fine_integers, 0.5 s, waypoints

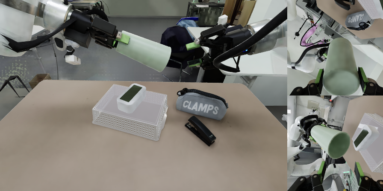R 470 -137 292, 5 95 -31, 21 -31 -93, 60. L 484 61 320, 0 -93 -38, 78 24 -58, 68. Camera 20 10 484, 78 -1 -62, 0 -100 2
46956,-13700,29223,-18801,-1643,-1886,6032,48415,6134,32012,9810,20470,-13765,6785

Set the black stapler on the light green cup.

43701,-16858,23074,-22218,-3346,-2871,6026,48671,5962,31219,12875,21716,-9992,2728
